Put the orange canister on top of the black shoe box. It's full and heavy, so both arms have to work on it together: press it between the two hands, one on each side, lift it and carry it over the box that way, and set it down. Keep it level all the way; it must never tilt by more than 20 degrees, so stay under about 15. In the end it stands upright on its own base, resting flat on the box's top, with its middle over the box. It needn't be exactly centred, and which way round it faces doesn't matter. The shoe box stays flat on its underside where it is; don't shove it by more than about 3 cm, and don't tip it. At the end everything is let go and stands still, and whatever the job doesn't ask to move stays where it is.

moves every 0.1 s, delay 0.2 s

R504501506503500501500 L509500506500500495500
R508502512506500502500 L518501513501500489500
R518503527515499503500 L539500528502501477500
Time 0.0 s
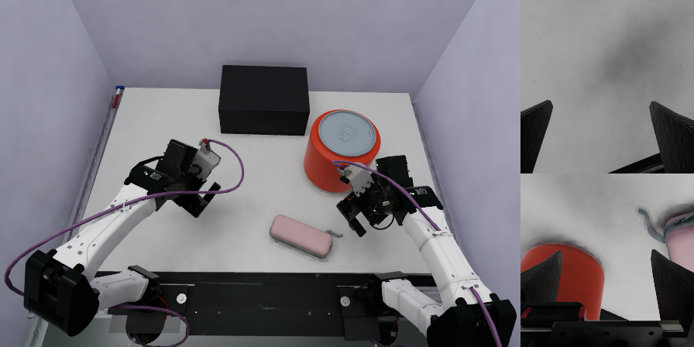C559 R575709342481590540425513435093 L458707354517586548578518440093

R524503540524496504500 L559499542502502466500
R530498552534492501500 L575495554502505456500
R532491561541488498500 L586489560503509450500
R533481565546483493500 L591479563506514448500
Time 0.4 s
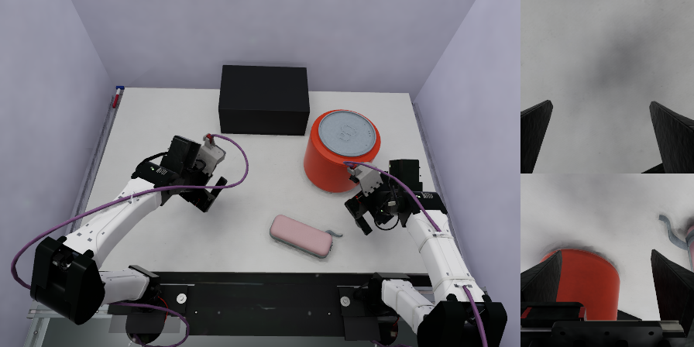C559 R585713347482584550421518442093 L469712361535582545579500439093

R534474567549480488500 L594468564509517447500
R533468564549477482500 L591460562513522448500
R530465560549475477500 L587456557516526449500
R526461554548474473500 L580454550520530453500
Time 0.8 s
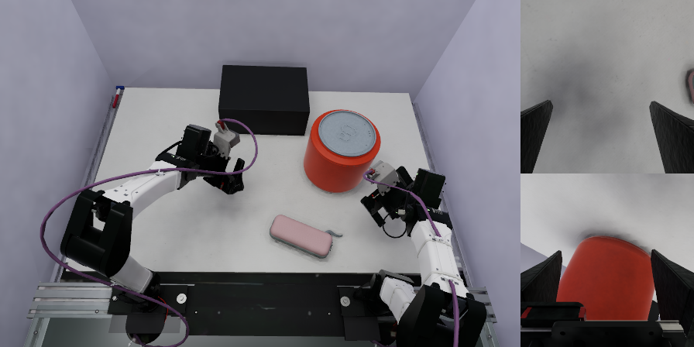C559 R596714359482567573426540445093 L490715375566565539568471433093

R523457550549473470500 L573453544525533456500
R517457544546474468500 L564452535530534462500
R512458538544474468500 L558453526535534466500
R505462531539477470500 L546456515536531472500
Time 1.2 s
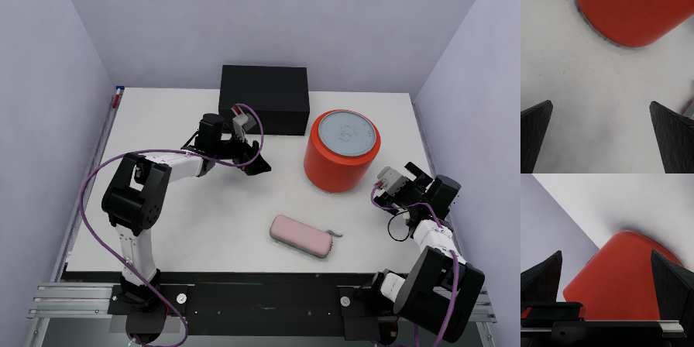C559 R608711373477539589449574455093 L514712392594524524532457416093

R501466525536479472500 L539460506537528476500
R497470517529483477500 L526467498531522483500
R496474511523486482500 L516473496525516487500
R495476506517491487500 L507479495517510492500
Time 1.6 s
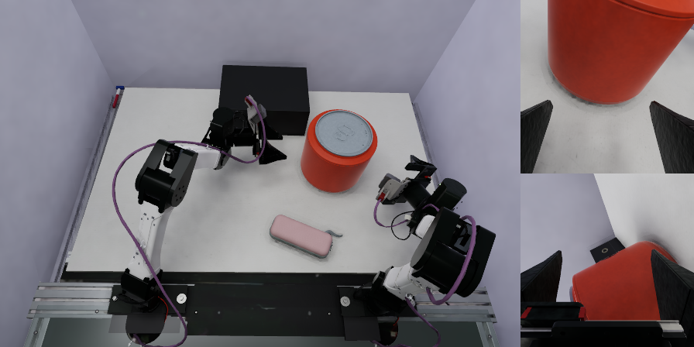C559 R611708381468520592474592471093 L527706398600497502502481402093

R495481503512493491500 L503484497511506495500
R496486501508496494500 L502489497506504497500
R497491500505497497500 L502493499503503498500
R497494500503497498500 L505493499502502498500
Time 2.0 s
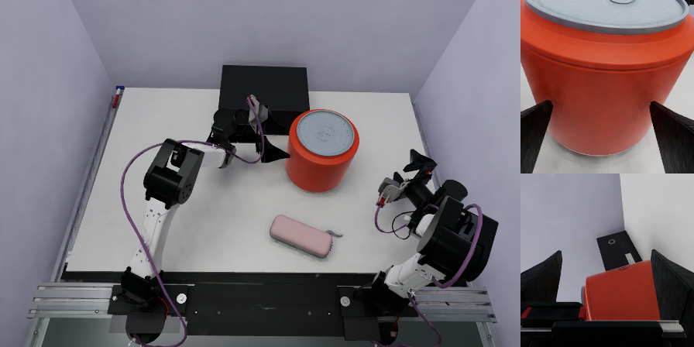C559 R610704383464513592485597481093 L528703397599491494493493400093

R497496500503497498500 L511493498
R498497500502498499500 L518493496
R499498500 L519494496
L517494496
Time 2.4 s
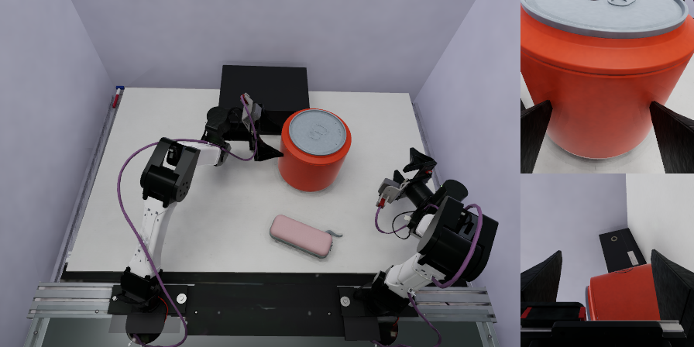C559 R610703383462511592487598483093 L525702398599491493492493401093

L516494497
L515494497
L512494497
L510494497
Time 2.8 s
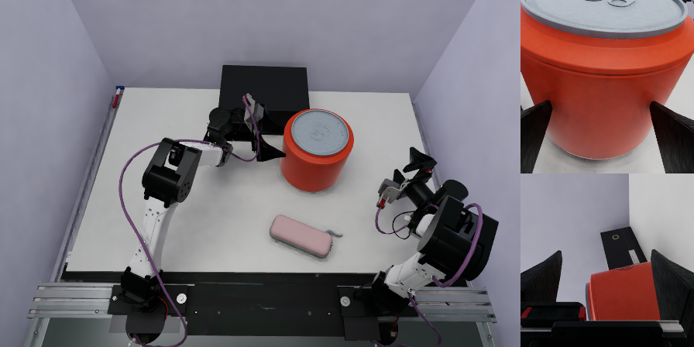C559 R609702383462510592488598484093 L526702398599491493492494401093

L509495497
L508495498
L506495498
L505495498
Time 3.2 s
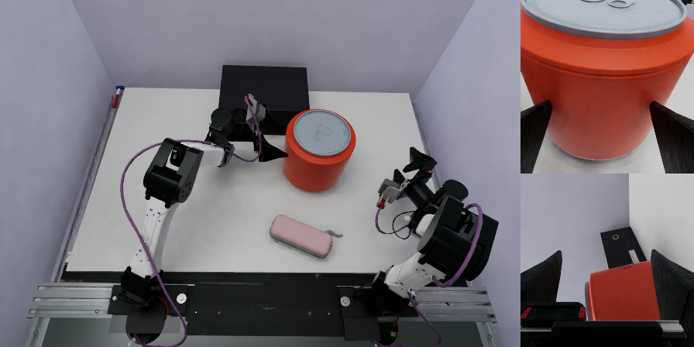C559 R610702383462510592488598484093 L528702398599490493492494401093

L503496498
L503496498
L503496499
R486500504500494500500 L499496500500501500500
R472500509500488500500 L496496501
R456501512500482500500 L493497502499501501500
R445501514501477500500 L490499503498501501500
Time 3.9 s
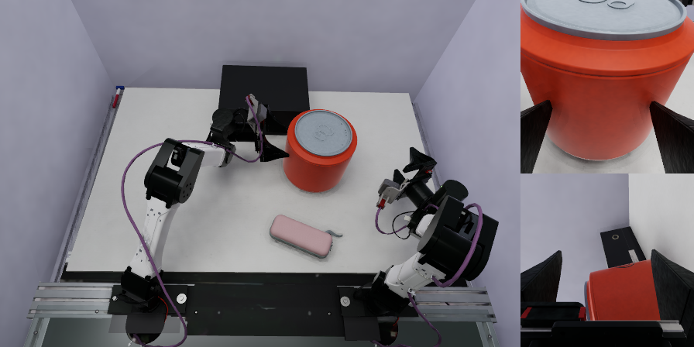C559 R608702383460511591488598483093 L528702397599490493492494401093

R444499513502476500500 L488502504497501501500
R446498511504477499500 L487505505497501501500
R451497508505480498500 L486509505497501501500
R454497506506482498500 L486513505497501501500
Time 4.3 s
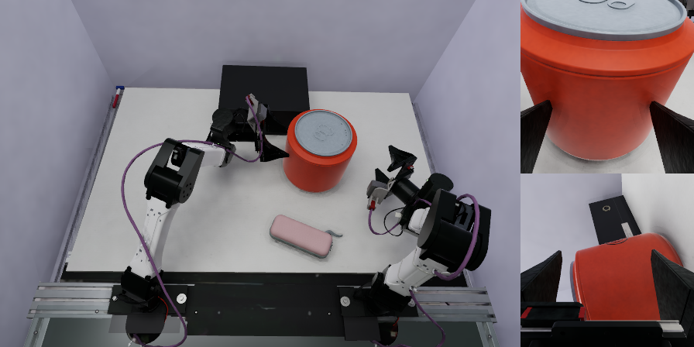C559 R594706386444512582488597478093 L528702398599490493492493401093

R465501507506488498500 L491518504497500502500
R474507508506492498500 L495522504497500502500
R482504509506496498500 L498522503496500502500
R486499508506498498500 L502521503496500502500
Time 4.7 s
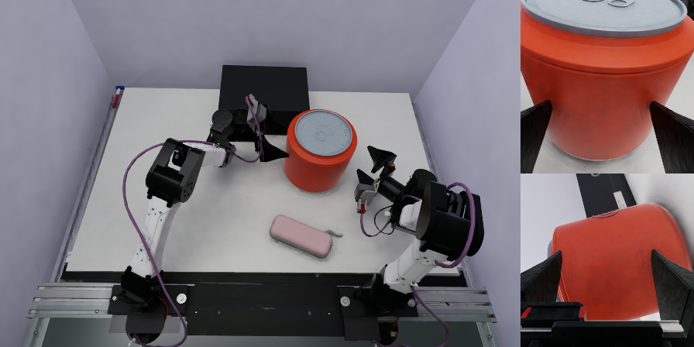C559 R580710387431511571492597476093 L528703398599489492491494401093

R485491506506497498500 L506520498496501503500
R483490503505496499500 L510520494495502503500
R478492498503493500500 L515520486495504503500
R475493495503490501500 L520519479495506504500
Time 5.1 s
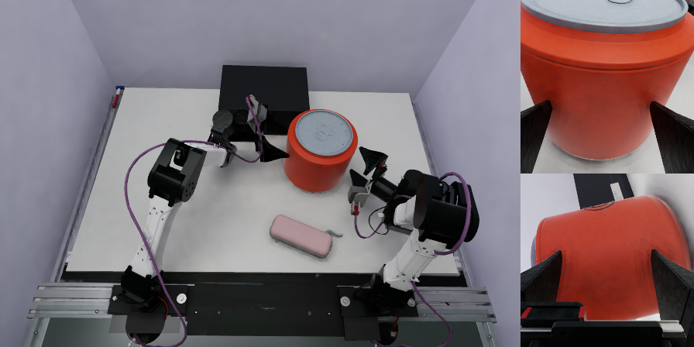C559 R576711388429510569494598479093 L529703398599489491490495401093

R467493487502485501500 L528519465495510504500
R454491479503478502500 L537520452495514505500
R455491480503478502500 L536520453495514505500
R456491480503478502500 L535520454495514505500
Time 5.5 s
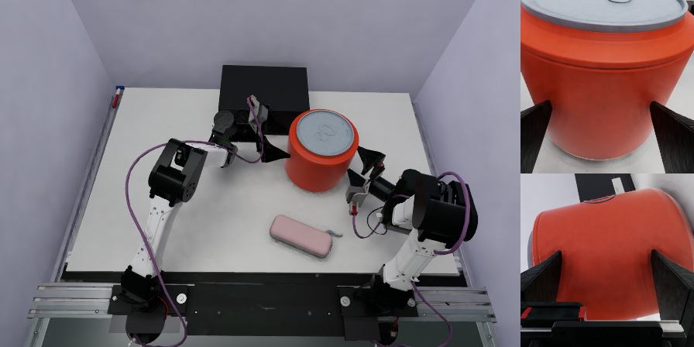C559 R575711388428510569494598479093 L530703398599488491490495401093

R456492480504478501500 L534520454495514505500
R456492480504478501500 L534520454495514505500
R456492480504478501500 L534519454495514505500
R456491481504478501500 L534519455495514505500
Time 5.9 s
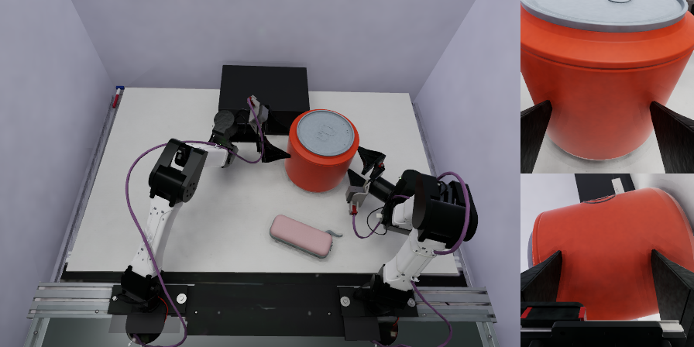C559 R575711388429510569493597479093 L530703398599488491490495401093

R456491481504478501500 L534519455494514505500
R455492481504478501500 L534519455494514505500
R450490478505478500500 L537518451495514505500
R446489476505479500500 L539517447495515505500
R438486471507474500500 L545515438496518504500
